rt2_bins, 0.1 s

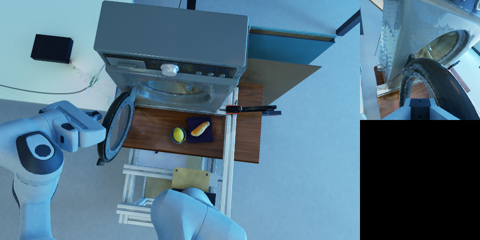R 262 334 328, 47 -56 -69, -42 -82 38, 0. Camera 138 61 1081, 18 3 -98, 12 -99 0

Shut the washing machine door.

0 128 128 128 128 129 129 255
